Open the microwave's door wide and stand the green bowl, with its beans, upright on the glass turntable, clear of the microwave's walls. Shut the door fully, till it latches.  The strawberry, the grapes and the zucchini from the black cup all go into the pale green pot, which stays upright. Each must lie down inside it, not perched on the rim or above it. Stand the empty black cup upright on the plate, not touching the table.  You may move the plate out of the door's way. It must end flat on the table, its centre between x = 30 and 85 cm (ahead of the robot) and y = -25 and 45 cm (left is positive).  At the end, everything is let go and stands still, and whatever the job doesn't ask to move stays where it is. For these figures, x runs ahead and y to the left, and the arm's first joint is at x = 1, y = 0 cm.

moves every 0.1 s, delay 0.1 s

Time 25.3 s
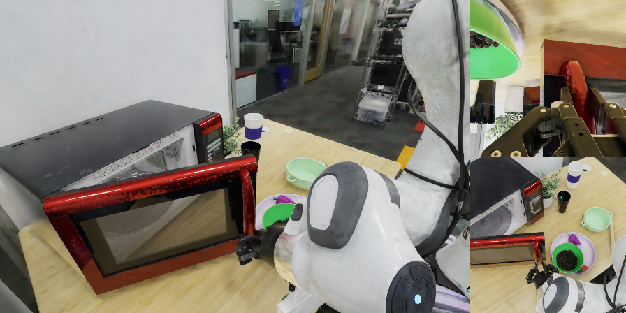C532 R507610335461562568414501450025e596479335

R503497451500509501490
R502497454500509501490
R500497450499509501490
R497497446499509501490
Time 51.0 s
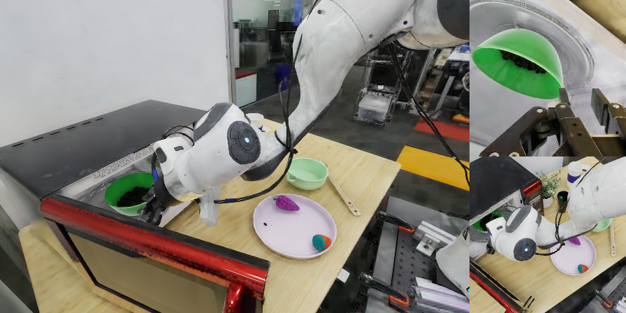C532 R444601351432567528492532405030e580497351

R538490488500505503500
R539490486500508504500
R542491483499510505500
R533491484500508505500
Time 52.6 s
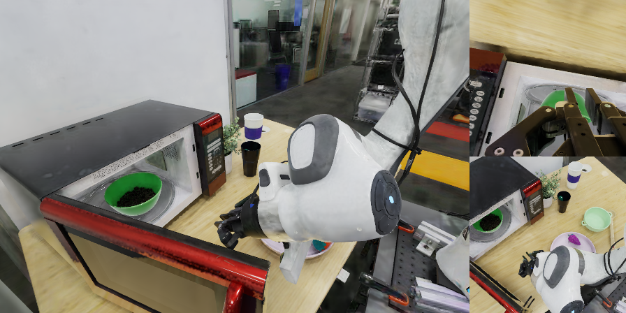C532 R493602340443566549447516417017e604475335

R526490477498509506500
R528489477498510507500
R532490475497512507500
R523490476498508506500
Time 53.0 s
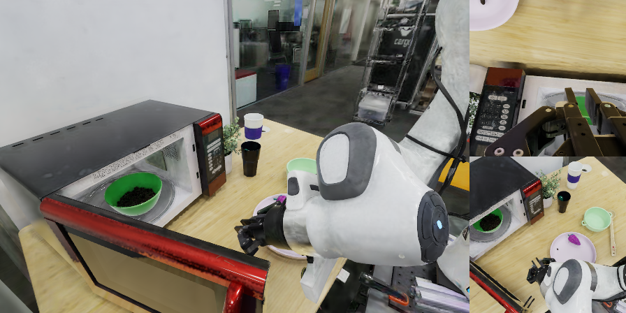C532 R506603337448565555434511426017e610472330

R523489472498508506495
R523489469497508506495
R527491464497509507500
R519490467498506506500
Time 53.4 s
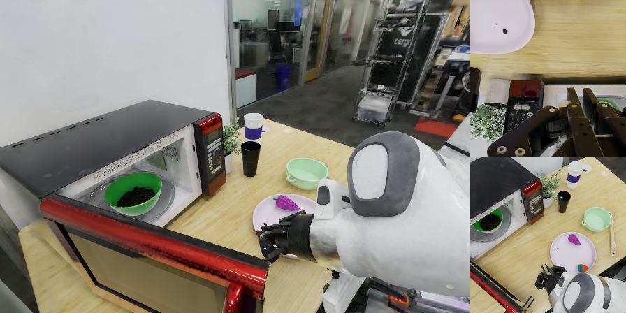C532 R516603333452565559426507433012e615470327

R514490460499504505500
R510491454499503504500
R510492446498503504500
R504493451498501504500
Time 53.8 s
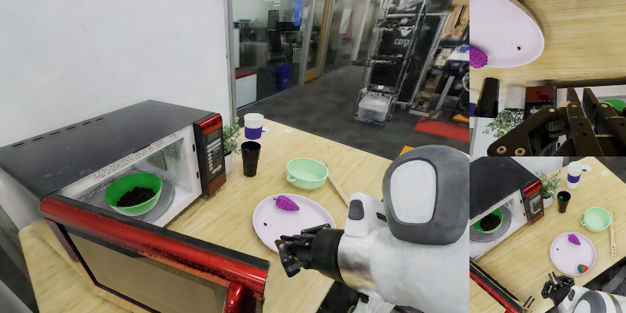C532 R524603326456565562420503440012e619469323

R500494448499499503500
R497495445499497502500
R496496437499497502500
R492497442498497501500
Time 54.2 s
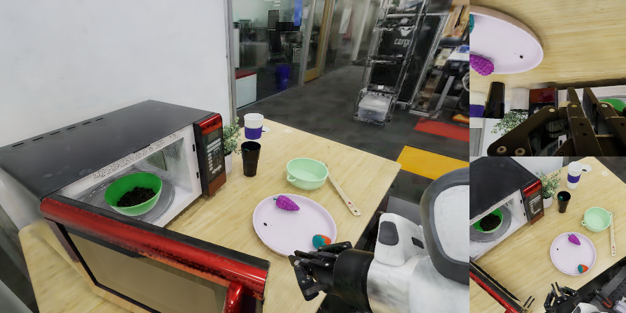C532 R530602316456563564419501442012e620469321

R488499438498497501500
R484501435498497500500
R483503429497497499500
R484504436497498499500
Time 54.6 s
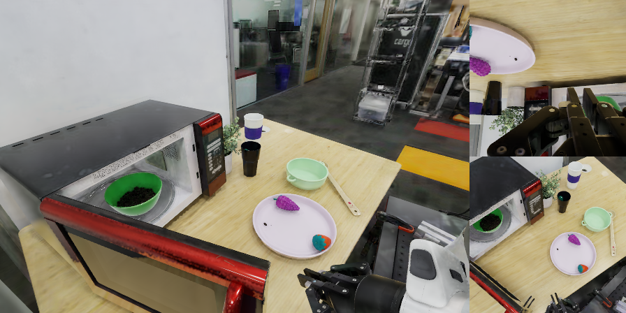C532 R531601305454562564419501441012e617470319

R478505435496498499500
R473504435497498499500
R468504430496498499500
R471504438496499498500
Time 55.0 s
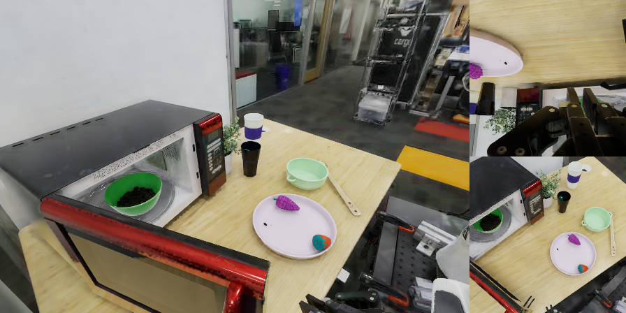C532 R528601294453561564420501441012e609474318

R469505437496499498500
R467505437497499498500
R463504434497498498500
R467504442497498498500
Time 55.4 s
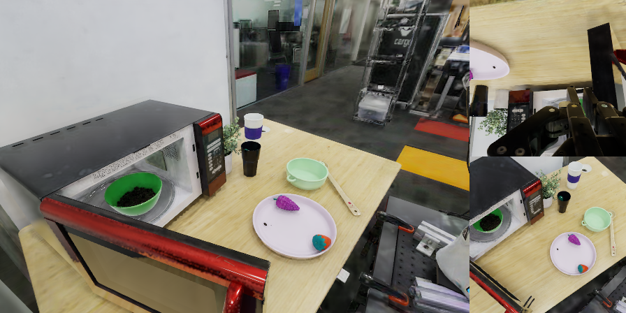C532 R523601284454562564419500441012e601478316

R459507448497497498500
R451509454498497498500
R445510457499497499500
R451510462499497498500
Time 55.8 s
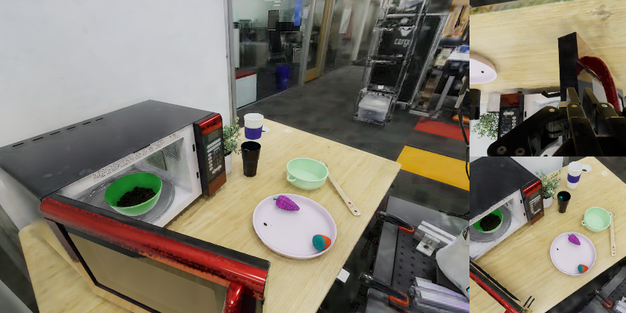C532 R515601274454563563419499442012e593484313

R454511468499497498500
R458510474499497498500
R460508478499497499500
R463507480499497499500
